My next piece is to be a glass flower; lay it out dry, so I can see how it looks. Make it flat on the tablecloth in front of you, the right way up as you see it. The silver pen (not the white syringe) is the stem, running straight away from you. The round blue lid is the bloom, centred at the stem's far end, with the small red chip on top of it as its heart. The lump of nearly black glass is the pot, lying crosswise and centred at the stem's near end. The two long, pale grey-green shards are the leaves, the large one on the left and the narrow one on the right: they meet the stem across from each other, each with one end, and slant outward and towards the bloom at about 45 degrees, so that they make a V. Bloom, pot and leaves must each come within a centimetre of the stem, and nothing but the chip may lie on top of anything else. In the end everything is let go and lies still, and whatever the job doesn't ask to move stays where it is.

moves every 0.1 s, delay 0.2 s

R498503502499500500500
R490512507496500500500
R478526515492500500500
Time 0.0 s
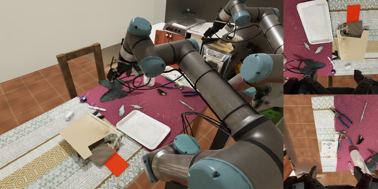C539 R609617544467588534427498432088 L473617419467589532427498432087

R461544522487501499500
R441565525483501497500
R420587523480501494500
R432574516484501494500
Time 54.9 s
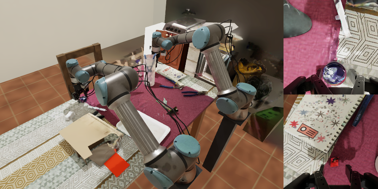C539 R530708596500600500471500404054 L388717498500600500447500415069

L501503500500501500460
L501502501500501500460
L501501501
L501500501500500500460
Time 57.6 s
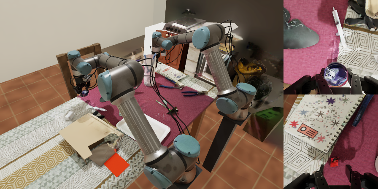C539 R530708596500600500471500404054 L396701496500600500446500416053

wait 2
L505501501
L519501502500504500490
L541502502500508500490
L566503500500512500490
L589505495500516500490
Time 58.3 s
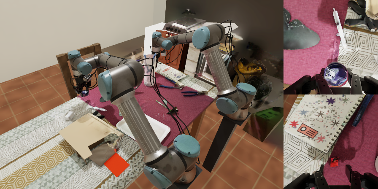C539 R530708596500600500471500404054 L398701496500600500445500416053

L605507487500519500490
L612509478500520500490
L610511471500519500490
L598511468500517500490
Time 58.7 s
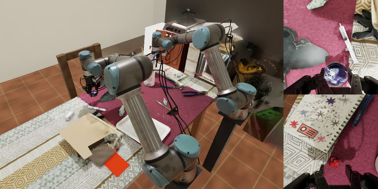C539 R530708596500600500471500404054 L420702495500600500435500424053

L576510471500513500490
L550507479500509500490
L529505486500506500490
L515503493500503500490
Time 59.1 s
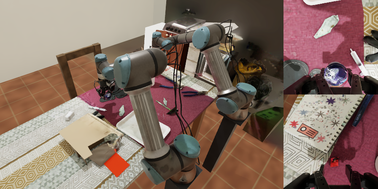C539 R530708596500600500471500404054 L442704488500600500425500434053

L507501496
L504501498
L502500499
hold
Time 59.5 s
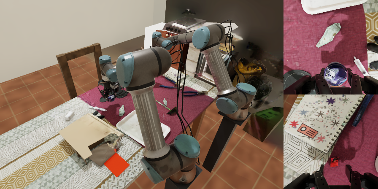C539 R530708596500600500471500404054 L445705486500600500424500435053

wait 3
L510500506500501500490
L537501519500504500490
L577503535500509500490
L621504547500514500490
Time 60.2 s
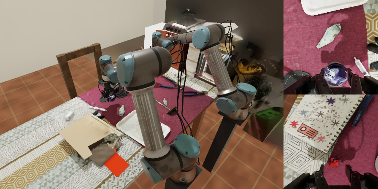C539 R530708596500600500471500404054 L447705487500600500423500436053

L607504539500512500490
L632505539500515500490
L599504526500511500490
L620504523500513500490
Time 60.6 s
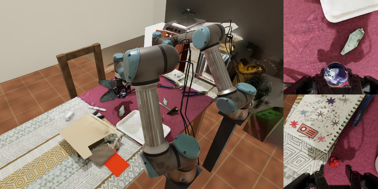C539 R530708596500600500471500404054 L472706497500600500417500444053

L632505517500515500490
L607504511500512500490
L605504505500512500490
L582504501500509500490
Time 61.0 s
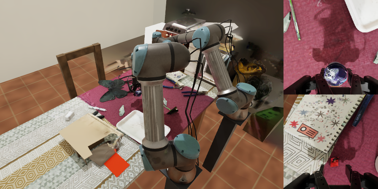C539 R530708596500600500471500404054 L501707503500600500411500454053

L558503499500506500490
L537502499500504500490
L520501499
L509500500
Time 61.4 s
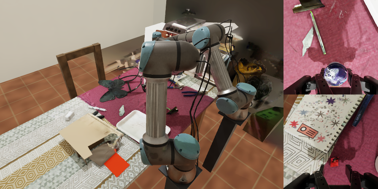C539 R530708596500600500471500404054 L519707503500600500408500461053

L504500500
hold
hold
hold
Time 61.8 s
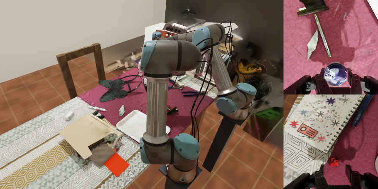C539 R530708596500600500471500404054 L521708503500600500408500462053

hold
L501505500
L503510500
L503516500
L503521499
L502524499
L501525499
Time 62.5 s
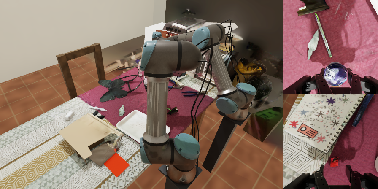C539 R530708596500600500471500404054 L522710503500600500408500462053

L500523500
L500518500
L500514500
L500510500
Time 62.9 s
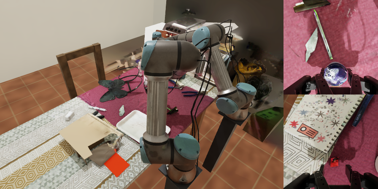C539 R530708596500600500471500404054 L522715503500600500408500462053

L500507500
L500505499500500500514
L500503499500500500512
L500503499500500500512
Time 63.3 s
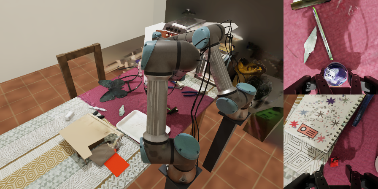C539 R530708596500600500471500404054 L522717503500600500408500462053

L500502500500500500512
L500501500500500500509
hold
hold
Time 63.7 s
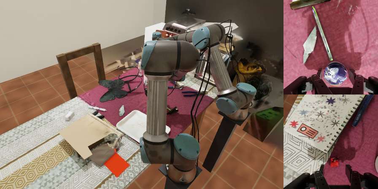C539 R530708596500600500471500404054 L522718503500600500408500462065

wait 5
L500489500
L500478500
L497466497
L495457494
L490453486500492500500
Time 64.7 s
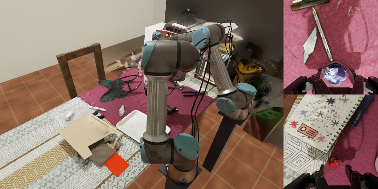C539 R530708596500600500471500404054 L522715503500600500408500462065

L485450478500484500500
L487461481500484500500
L490473485500487500500
L493485490500492500500
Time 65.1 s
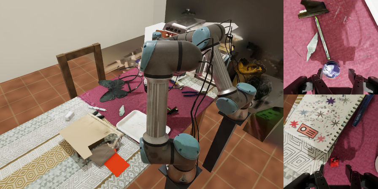C539 R530708596500600500471500404054 L520704499500600500411500455065

L496493495500496500500
L498496498
L499498499
hold
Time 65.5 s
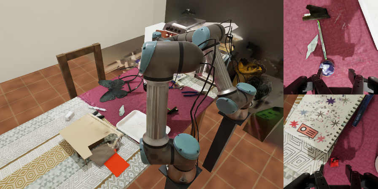C539 R530708596500600500471500404054 L519700497500600500414500449065

hold
hold
hold
hold
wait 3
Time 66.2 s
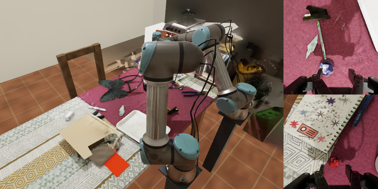C539 R530708596500600500471500404054 L519700497500600500414500449065

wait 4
L499500500
L497500500500497500500
L495501499500494500500
L492501498500489500500
L488501497500484500500
L484502496500480500500
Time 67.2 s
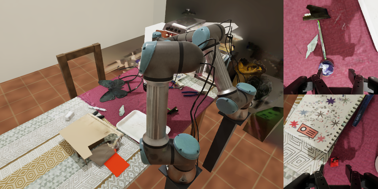C539 R530708596500600500471500404054 L518700497500600500415500447065

L481503495500475500500
L478504494500471500500
L475504493500467500500
L472504492500463500500
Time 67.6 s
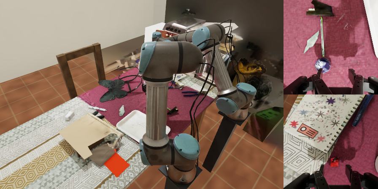C539 R530708596500600500471500404054 L514700496500600500426500433065

L470505491500460500500
L468505489500457500500
L466506488500455500500
L465506487500452500500
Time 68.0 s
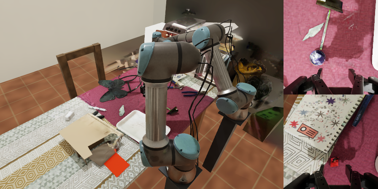C539 R530708596500600500471500404054 L508701494500600500450500413065

L463506486500450500500
L463506485500448500500
L462506484500447500500
L461506483499446500500
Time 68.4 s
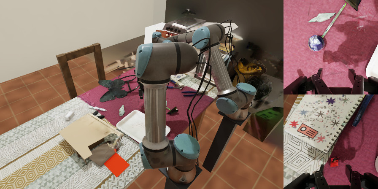C539 R530708596500600500471500404054 L500703492500600500488500401065

L461506482499446500500
L461506481499446500500
L461506480500446500500
L462506480500446500500
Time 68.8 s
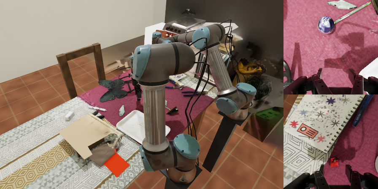C539 R530708596500600500471500404054 L491704488500600499533499406065

L463506479500446500500
L464506479500447500500
L465506479500449500500
L467506479500451500500
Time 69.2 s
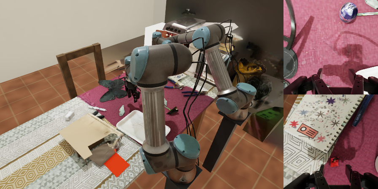C539 R530708596500600500471500404054 L482705483500600500571499429065

L469506480500453500500
L471505480500455500500
L473505481500458500500
L475504482500461500500
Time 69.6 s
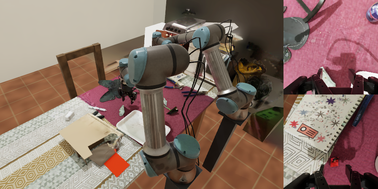C539 R530708596500600500471500404054 L474707478500600500593500463065

L477504483499465500500
L479504484499468500500
L482504486499473500500
L485503488500477500500
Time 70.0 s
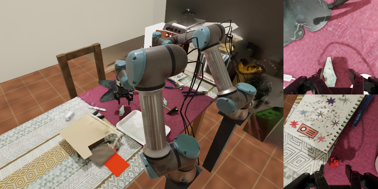C539 R530708596500600500471500404054 L468707474501600500600499494065

L488502491500482500500
L491501493500487500500
L494501495500492500500
L497501496500495500500
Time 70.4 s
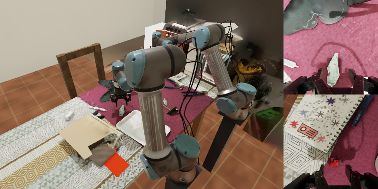C539 R530708596500600500471500404054 L465708472501600500599499512065

L498501498
L499501498
hold
hold
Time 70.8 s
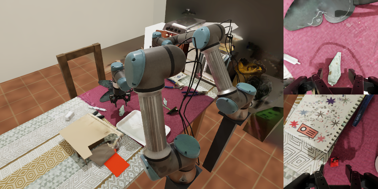C539 R530708596500600500471500404054 L464708471500600500599499516065

hold
hold
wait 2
L500503501500500500482
L501506501500500500482
